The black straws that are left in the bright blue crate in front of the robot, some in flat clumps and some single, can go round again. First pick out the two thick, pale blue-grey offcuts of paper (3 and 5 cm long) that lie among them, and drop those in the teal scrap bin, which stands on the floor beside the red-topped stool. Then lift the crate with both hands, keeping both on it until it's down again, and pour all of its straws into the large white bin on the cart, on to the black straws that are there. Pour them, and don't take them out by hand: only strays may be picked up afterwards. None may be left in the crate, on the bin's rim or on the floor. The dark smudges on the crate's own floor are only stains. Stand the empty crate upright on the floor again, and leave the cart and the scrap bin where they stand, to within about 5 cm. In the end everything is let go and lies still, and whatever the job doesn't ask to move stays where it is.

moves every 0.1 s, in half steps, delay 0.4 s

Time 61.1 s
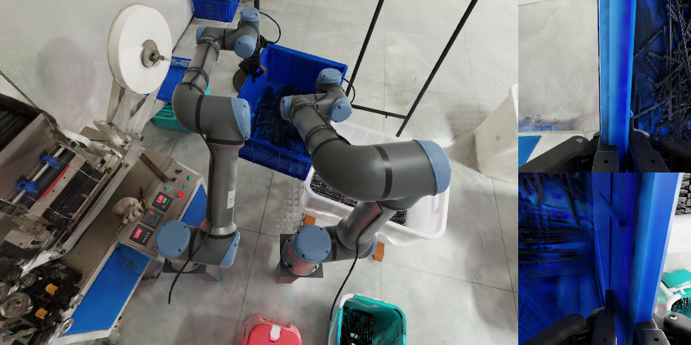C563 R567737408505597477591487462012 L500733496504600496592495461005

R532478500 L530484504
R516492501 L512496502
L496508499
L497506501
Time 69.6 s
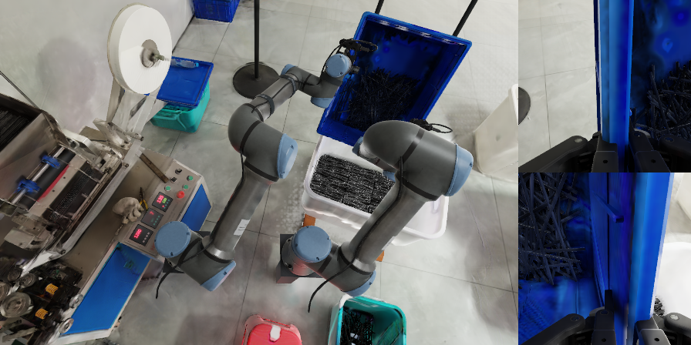C563 R676758427541571557584494447012 L601711494540559570588497452006

R537504509508500496490 L526498498508500496493
R526500505505500498490 L516500501507500498493
R523500506506502496490 L517498500505500498493
R527500507508502496490 L519498500508500496493
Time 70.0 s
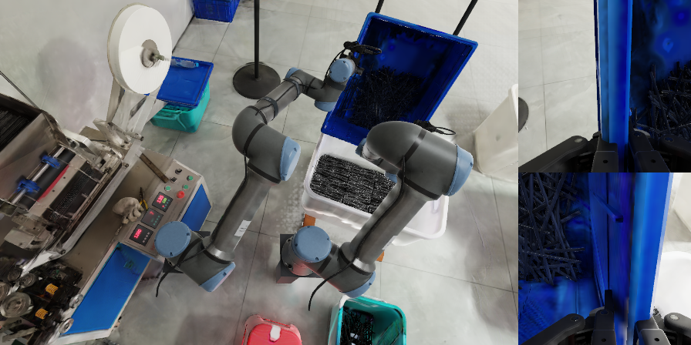C563 R682759429543567560584494446013 L606711494542555572587498451006

R537502509508502494490 L526498498508500494493
R537502509508500496490 L526500498508500496493
R535502508508500494490 L526498498508500496493
R535502508510500495490 L526498498510500497493
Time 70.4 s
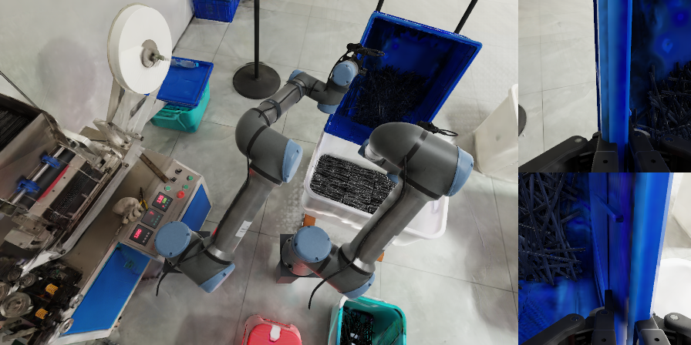C563 R686760430545564562584494446013 L609710494543551574587498451006

R535502508510502495490 L526498498510500497493
R535502508508502496490 L523500500508500496493
R535500508508502496490 L524500498508500496493
R537500509508502494490 L524500498508500494493
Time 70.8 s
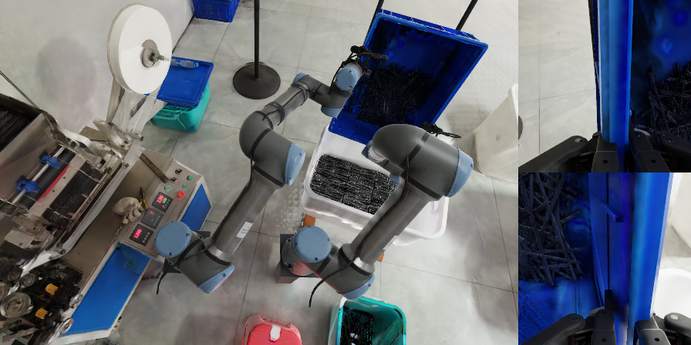C563 R692761432546560566584495446013 L614710493544546577587498451006

R535500508508502494490 L525498496510500495493
R535502508508500494490 L525498496510500497493
R536502506510500497490 L525498496510500497493
R537502509510500495490 L527498497510500497493
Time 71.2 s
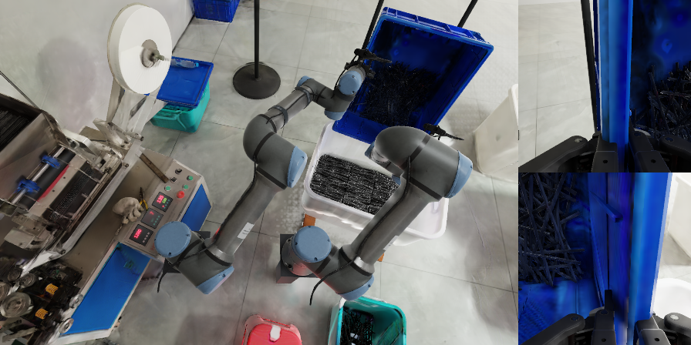C563 R697762434547556568583496445013 L618710493545543578587498451006

R535500508510502495490 L524500498508500494493
R535500508508502494490 L525500496508500496493
R536500506511502493490 L521502488510500495493
R537502504513502492490 L519502483515500495493
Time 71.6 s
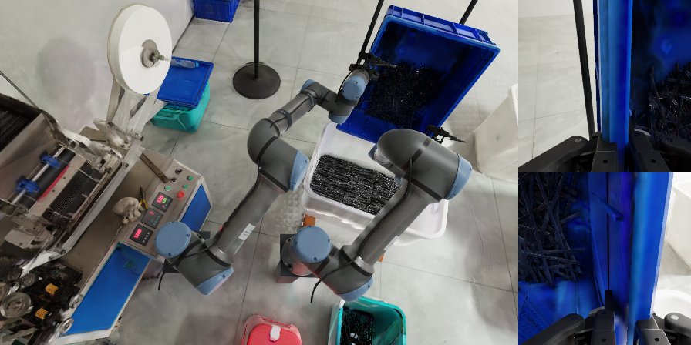C563 R703762436549551571583497445013 L623710492547536581587499450007

R535504502515502493490 L518504479515500493493
R535504502515500493490 L518504479515500493493
R537504502515500493490 L519502477515500493493
R531502502513500492490 L515502482513500494493
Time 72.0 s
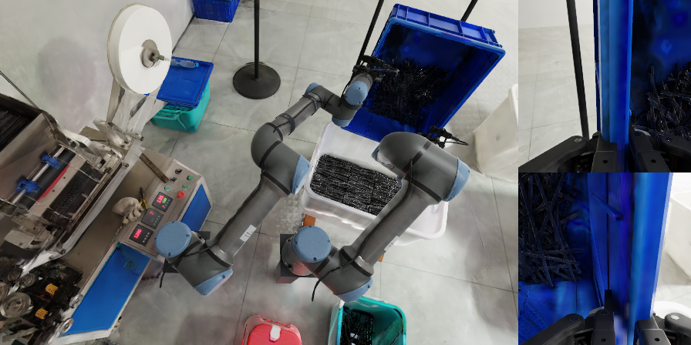C563 R709763437551544574583497444013 L628709490548530583587499450007

R524502498513502494490 L507504479513500494493
R520500496515502493490 L502504475513500492493
R521500495518502491490 L500506468515500493493
R521502495516500491490 L500506468515500493493
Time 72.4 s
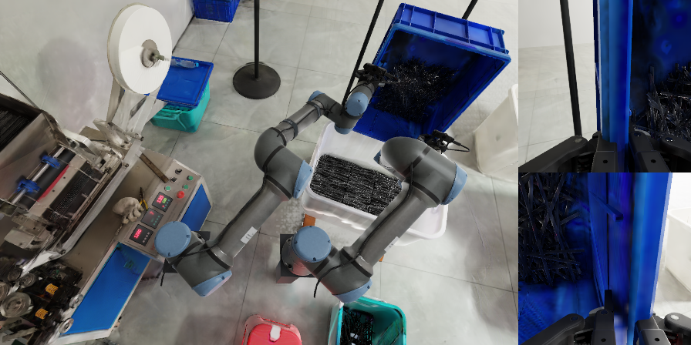C563 R715764438553535577583499444013 L631710486549520585587500450007

R522502493515500493490 L500508468515500493493
R517500495511500493490 L499508478513500494493
R513500494510502495490 L497506478512500496493
R509500493511502493490 L494508475512498496493
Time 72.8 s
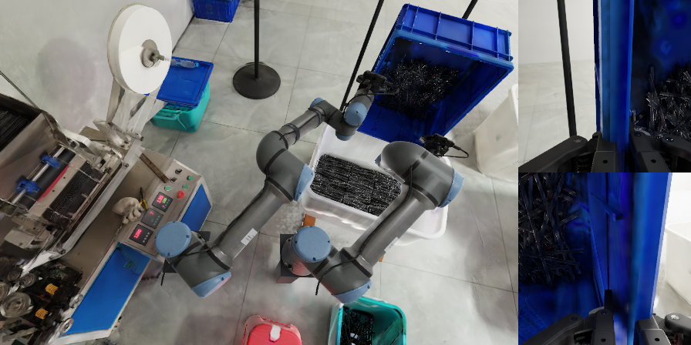C563 R718765438554526580583500444013 L631710481550510586586500450007

R512500489515502493490 L494508468513498494493
R512500489515500493490 L494508468513500492493
R512498489515500493490 L493512470513500494493
R512498491513502494490 L494510468515500495493
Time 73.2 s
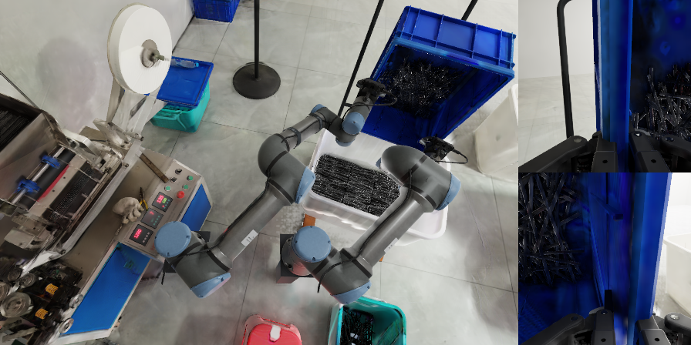C563 R719766437555518581583501444013 L631711476550501586586501450007

R512498491513502492490 L494510468513498494493
R512498489513502494490 L492512470513500492493
R512498489515500493490 L492512468513500492493
R510496489515500495490 L493512470513500494493
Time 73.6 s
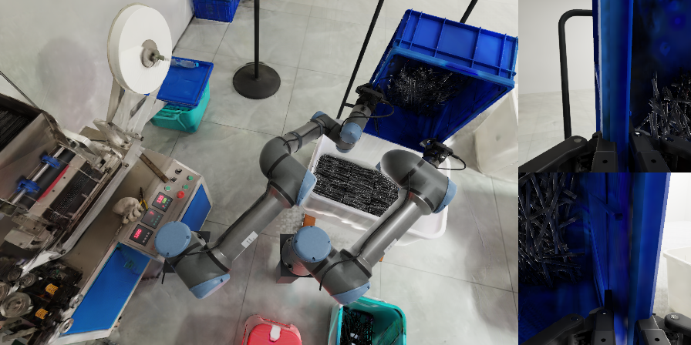C563 R721766436555509583583503444013 L630712471550493586586501450007

R510496491513502494490 L495510471512500496493
R510496491511502493490 L494510475510498495493
R509496493510502495490 L495510479510500495493
R509496493508500494490 L494510481508500494493
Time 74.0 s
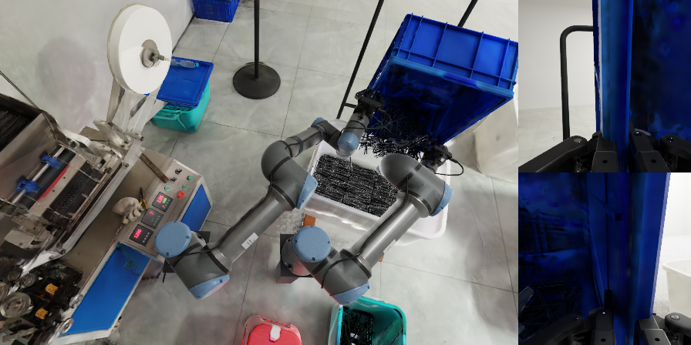C563 R722766435556499583583504444013 L629713464550482585586502450007

R507496492508500496490 L496508482508500496493
R507496492508500496490 L496508482508498496493
R507498492508502496490 L497508484507498498493
R506496494508502496490 L496508486507500498493
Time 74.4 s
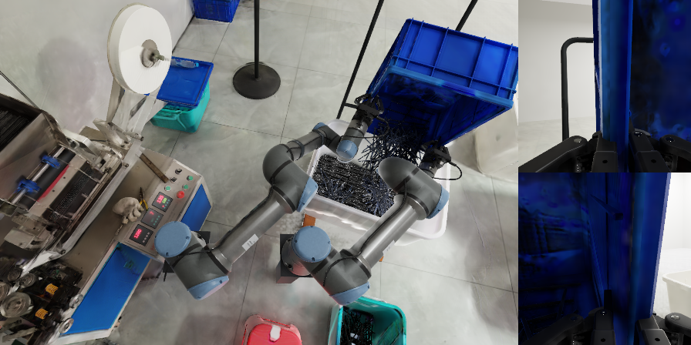C563 R723765434556492583583505444013 L629714460549476584586502450007

R506496494506502496490 L496508488505500498493
R506496494 L495508490
R506496494505500498490 L497508490503500497493
R506498494 L497508490
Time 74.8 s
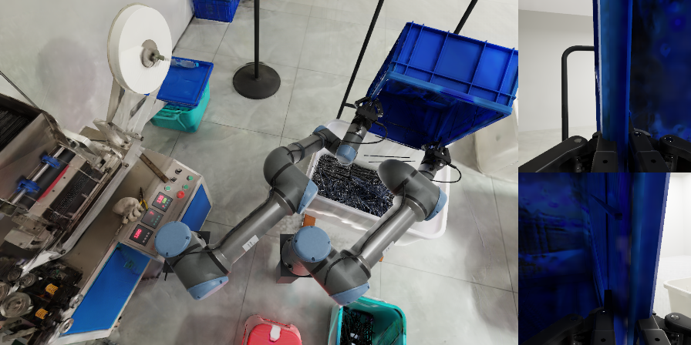C563 R724765433555488582583505445013 L628714458548471583587503450007

R506496494 L499504491505500498493
R505498493503502499490 L496506492
R506496494 L499502491505500498492
R506496496505502498490 L496506492
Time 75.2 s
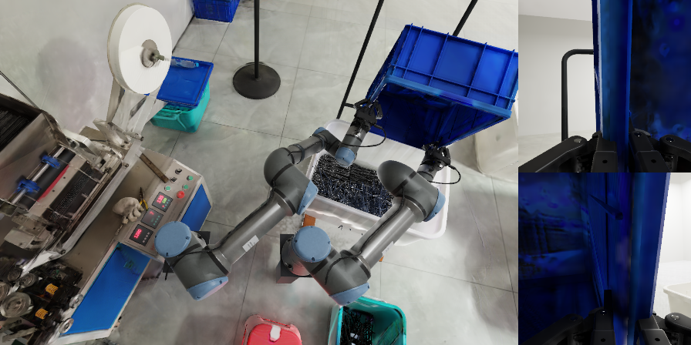C563 R724765433555484582583506445013 L628715456548468582587502450007

R506496496 L498502493
R504498495 L498506495503498499493
R504496495503502499490 L499502496
R506496496 L498502495
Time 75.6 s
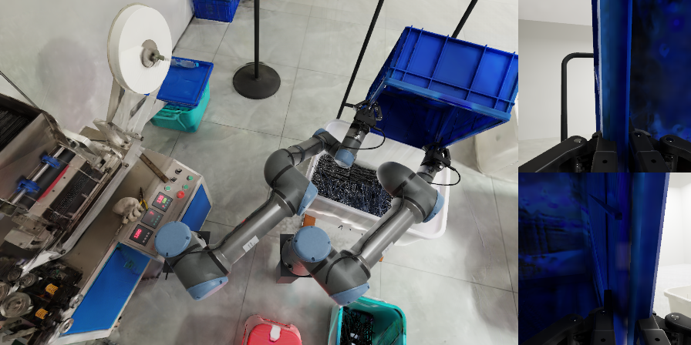C563 R724764432555482582583506445013 L628715454548466581587503450007

R506496496504500499490 L498508495502500501493
R506496496 L498506493
R504494495505500498490 L498502493504500499493
R504496495 L498506495
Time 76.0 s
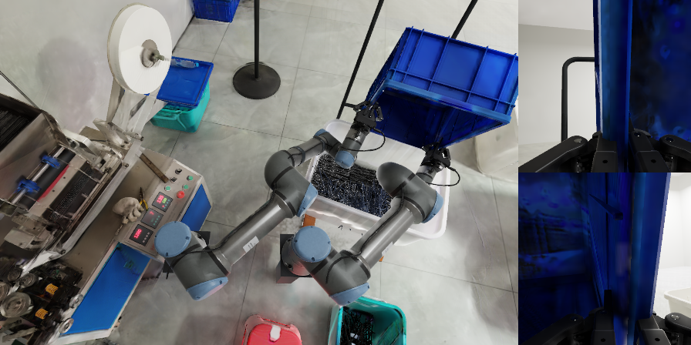C563 R725765432555481581583506445014 L627715453547465581587503451007

R504496495 L498504495
R504498495 L499506497
R504498495 L499506497
R503498497
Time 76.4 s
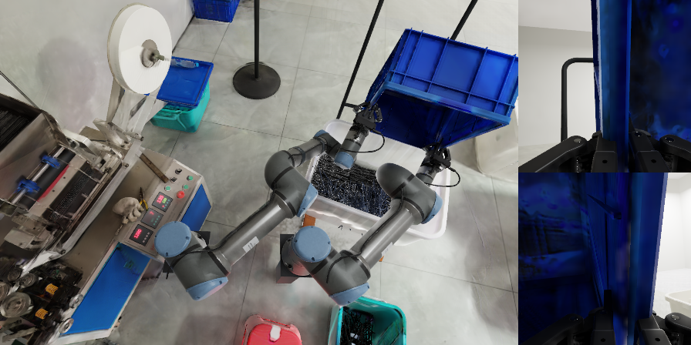C563 R725764432555479581583506445013 L627716452547463580587503451007

R503498497
R503498497
R503498497
R503498497
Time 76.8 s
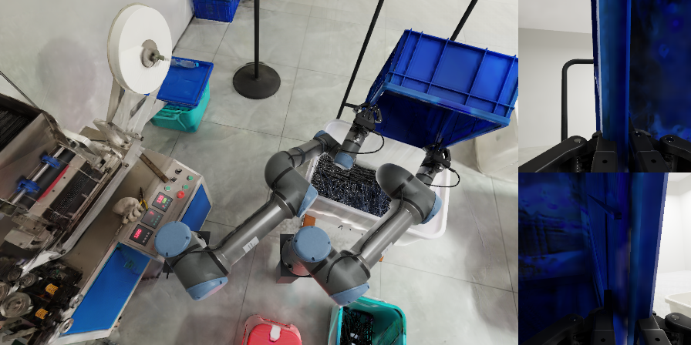C563 R725764432555479581583506445014 L627716452547463580587503451007

R503498497
R503498497
R493500495495502502490 L492500506496500501492
R481502493490502505490 L487496514490500503492
R471502492487502506490 L479492522485500505492
R470496494487502506490 L479488524487500508492
R470498494487502506490 L479490524485500507493
R480496495490502505490 L485492518490500505493
R480494495490500505490 L485492518488500504493
R479494495488500504490 L483492519490500505493
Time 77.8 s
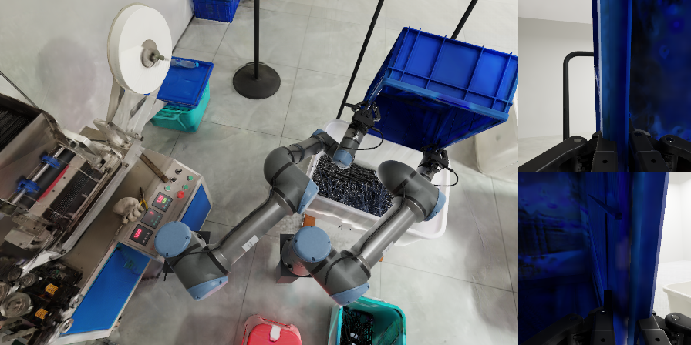C563 R721766431556486582583506444014 L625716455548469582587503450007

R470496496485500507490 L479492524485498507493
R470494496485502505490 L479490524487498508492
R470496496487502508490 L479492524485498507493
R478492497490500505490 L483494519490500505493
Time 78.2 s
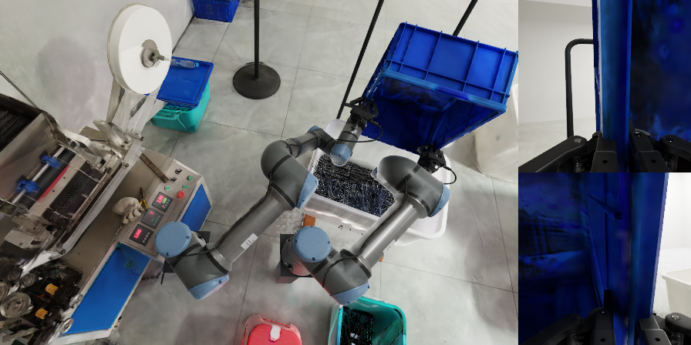C563 R715767430556496583583505444014 L622714458550479584586502450007

R480492497490500505490 L483494519488500504493
R476492496488500504490 L482492521487500506493
R470492494485502505490 L479492524485500507493
R471492492487502506490 L481492525487500508492
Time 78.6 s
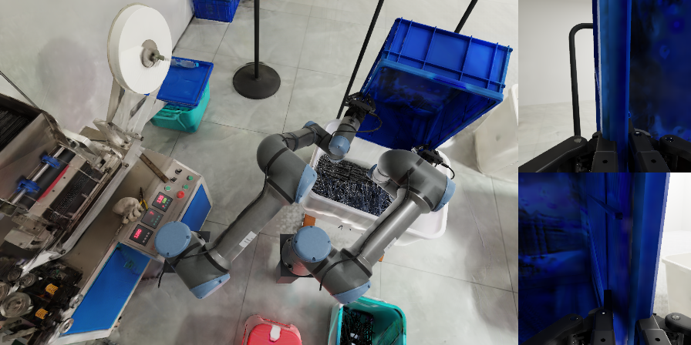C563 R710768429556506582582504443014 L618713462550489586587501450007

R472492495487502506490 L481492525487500506492
R478492497490500505490 L485494520490500505492
R478490497488500504490 L483494519488500504492
R476490496488500504490 L483494519487500506493
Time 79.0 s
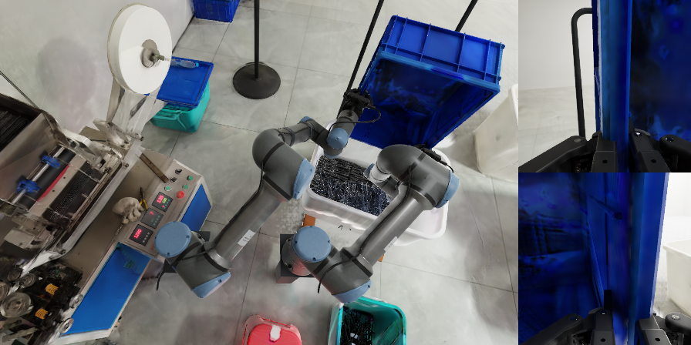C563 R705768428556514582582502443014 L616713466550497586586501450007

R470490494487500506490 L479494524485498507492
R470488494487502506490 L479494524487498508492
R470488494487502506490 L479494524487500508492
R476488496488502504490 L483494519489500507493
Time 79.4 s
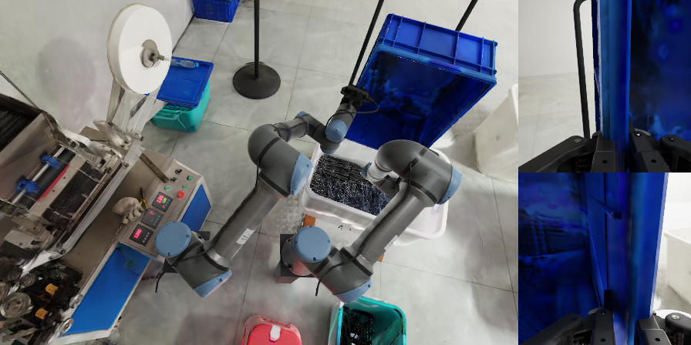C563 R699767427555524580582500443014 L613712470550508586586500449007

R478488497490500505490 L483494517488500504493
R476486496487500506490 L483494519488500504492
R470486496487500506490 L479494522485500505492
R470486494487500506490 L481494523487500508492
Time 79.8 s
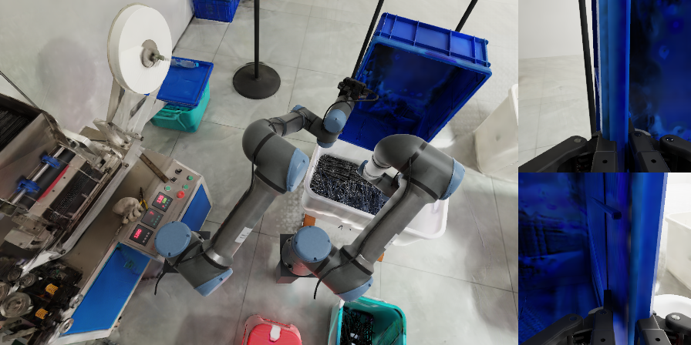C563 R694767426554534577582499443014 L609712474550518585586500449007

R470488494487500506490 L479494522487500508492
R476486496488500504490 L483496519489500507492
R475486498488500504490 L481494519490500505492
R473486497490500505490 L481496519488498504492
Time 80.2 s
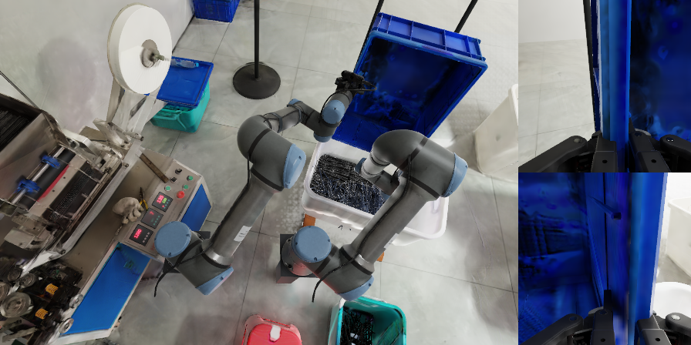C563 R688766425552542574582498443014 L606711478549527583586499450007

R470484496489500507490 L480494521487500506492
R470486496487502506490 L480494521487500506492
R472484496488502504490 L481494519489500507492
R472486496488500504490 L481494519487500506492
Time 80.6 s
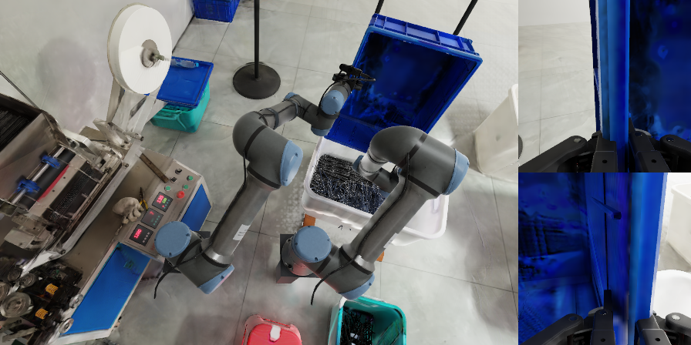C563 R683764424550550570583497444014 L603711481548535581586499450007

R480488497492500504490 L487494512492500504492
R479486499492500504490 L485494514492500504492
R477486498492500504490 L483494513492500504492
R470486496490500505490 L478496516489500507492
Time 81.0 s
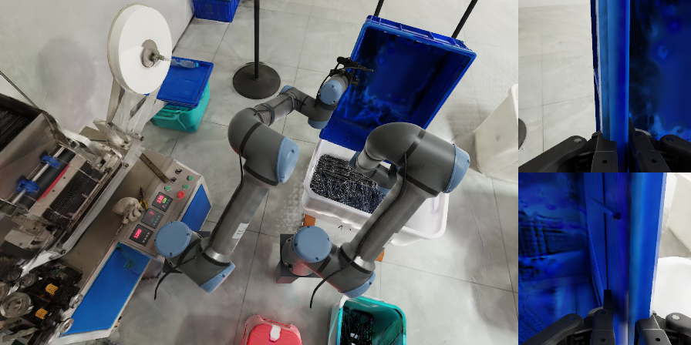C563 R677763423548558566582495444014 L600712484545544577587498450007

R470486496490500505490 L478498516490500505492
R472486496490500505490 L478498516490500505492
R471484498490500505490 L478496516490500505492
R471486498490500505490 L480494514489500507492
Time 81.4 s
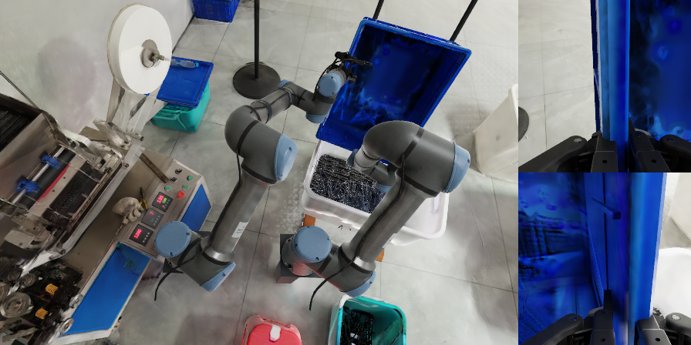C563 R673762423546564562583495444014 L596712487544550574587498450008

R471486498490500505490 L478496514490500505492
R472488496492500504490 L477498511490500505492
R469486498492500504490 L475500512490500503492
R470488496492500504490 L475500510490500505492
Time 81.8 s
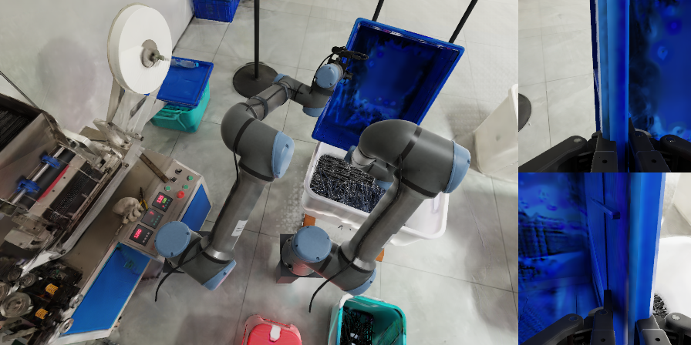C563 R667760422543570557583494445014 L592713489542557571587497451008

R469486498490500505490 L476498513492500506492
R469488498492500506490 L477498511492500506492
R469488498492500504490 L476498513492500504492
R471490498492500504490 L478498509490500503492
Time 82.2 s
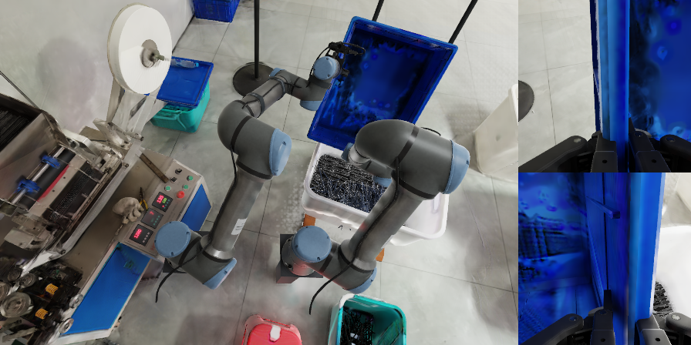C563 R662759421541574553584493445014 L589713491540562567587497451008

R471490498492500504490 L476500509492500504492
R471490498492500504490 L475500506492500504492
R469492498493500502490 L473502505494500504492
R467492497493500502490 L471504505492500504492
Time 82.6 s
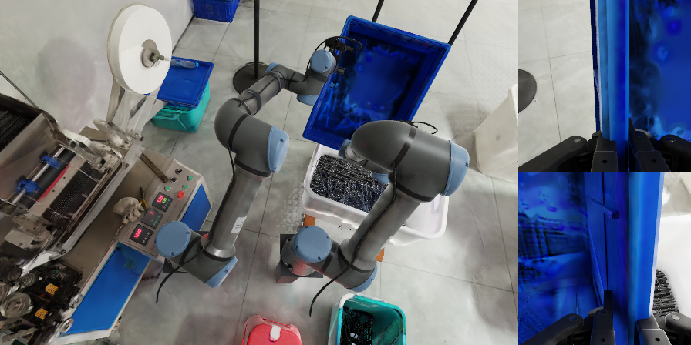C563 R656758420538579548584492446014 L584715494538568563587496451008

R467492497492500504490 L471504505492500504492
R469492498494500504490 L473504505492500504492
R469492498494500504490 L473504505492500504492
R469494498495500502490 L473504505492500504492
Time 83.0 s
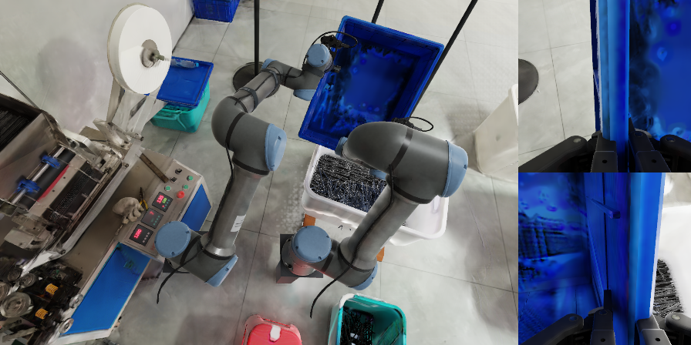C563 R651757420537582545584491447014 L579715495536572560588496452008

R479492499 L482500504
R479494499496500501490 L482500502497500503492
R477494498495500502490 L480500504497500503492
R469494498492500504490 L470504502494500504492
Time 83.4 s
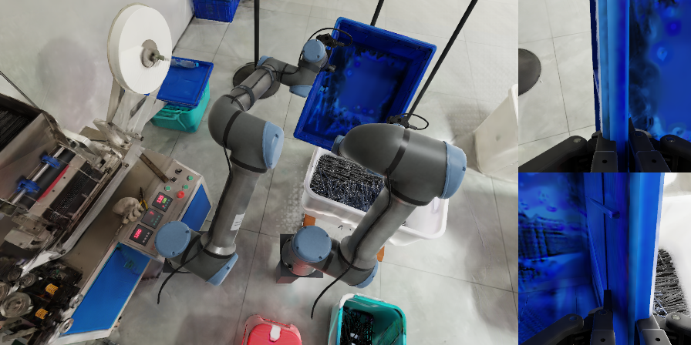C563 R644756418534585540585491447014 L573717496534576556588496452008

R469494498495500502490 L470508502492500504492
R467494497495500502490 L470506502493500502492
R467496497495500502490 L471506503493500502492
R469494498494500504490 L471504503495500502492
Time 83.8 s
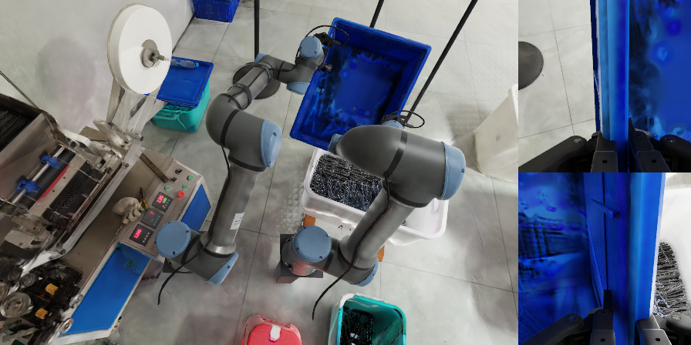C563 R639756418532587537585491448014 L570718496532578553588496453008

R469496498495500502490 L471506503494500504492
R479496499 L480502502
R479496499496500501490 L478504501495500502492
R477494498495500502490 L478504501495500502492
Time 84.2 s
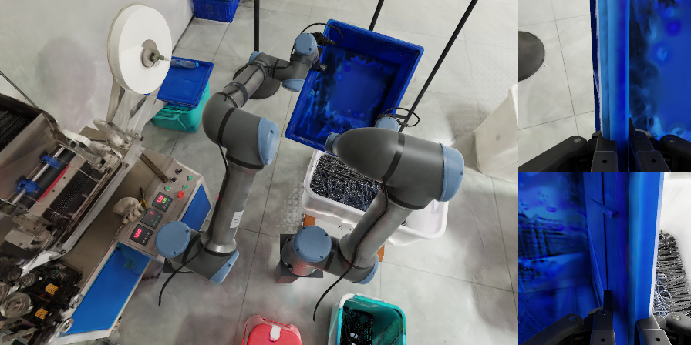C563 R634756417531589534585490448014 L565720497531581550588496453008

R469494498492498504490 L470506502492500504492
R468494500495498502490 L470506502492500504492
R466494499495500502490 L470506502493500502492
R466494499495500502490 L471504503495500502492
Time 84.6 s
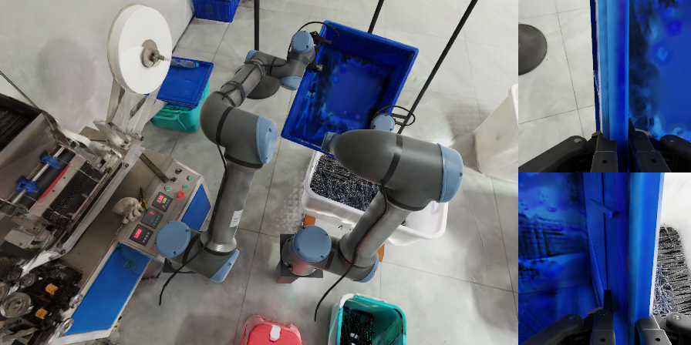C563 R629756416529591530585490449014 L560721497529583547589496454008

R469494498494500504490 L471504503495500502492
R469494498494500504490 L470506502492500504492
R478494501 L480504502
R478494501496500501490 L480502504495500502492
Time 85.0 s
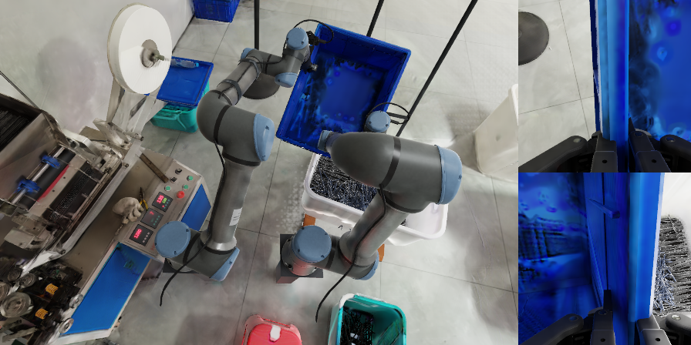C563 R623755416527593526586489450014 L554723498527586544589495454008

R477494500496500501490 L478502503497500503492
R468494500493498502490 L469506504494500504492
R468492500495500502490 L469506504495500502492
R468494500494500504490 L468508501492500504492
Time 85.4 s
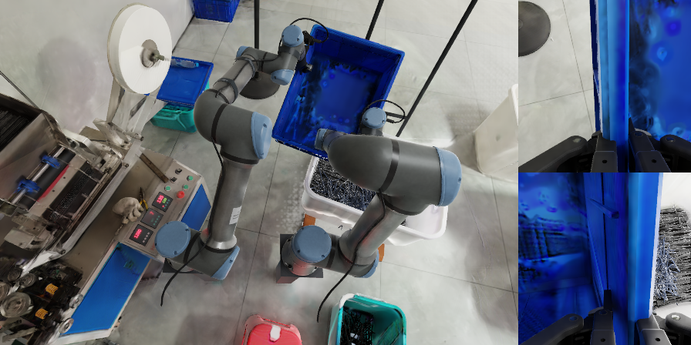C563 R618755415525594523586489450014 L550724498525588540589495455008

R468492501494500504490 L469506504493500502492
R468494500494498504490 L468508501492500504492
R468492501495498502490 L469506504492500504492
R478496501 L480504502
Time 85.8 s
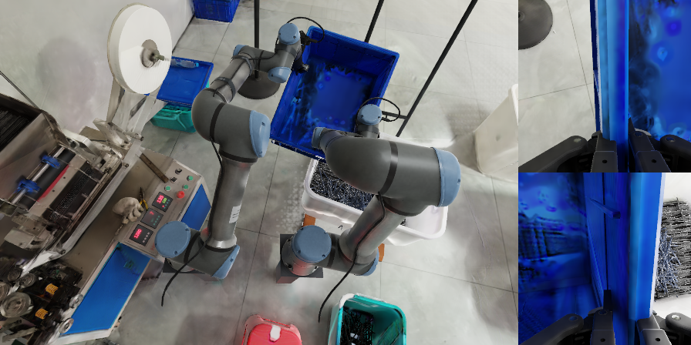C563 R612754414523595519587489451014 L544726498523590537589495455008

R478496501496500501490 L480504504
R477494500495500502490 L476512502495500502492
R466494499492500504490 L467514503492500504492
R468492501494500504490 L469508504492500504492
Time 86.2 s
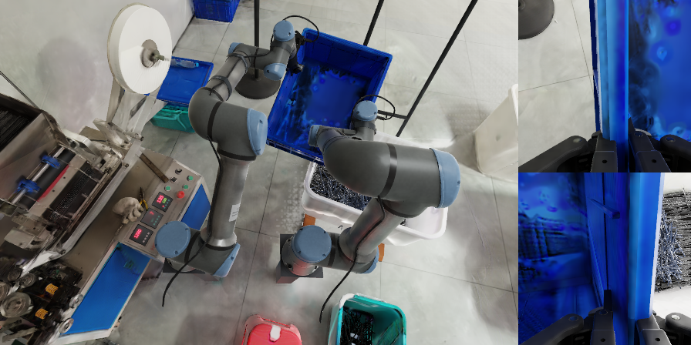C563 R607754414521597515587489453014 L539727499521592533589495455008

R468494500495500502490 L467514503492500504492
R468494501495500502490 L469512504492500504492
R466494501493500502490 L467514503492498504492
R468494500492500504490 L467514503492498504492
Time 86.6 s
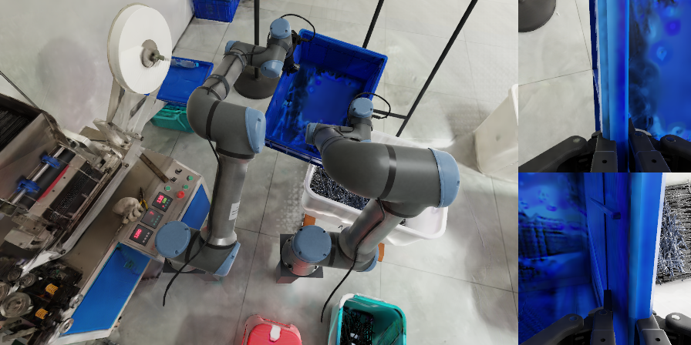C563 R602753413519598511588488453014 L534729499519594529590495456008

R478494501 L478510501
R478494501497500503490 L478510501495500502492
R476494502495500502490 L476512502495500502492
R468492501494500504490 L467514503492500504492
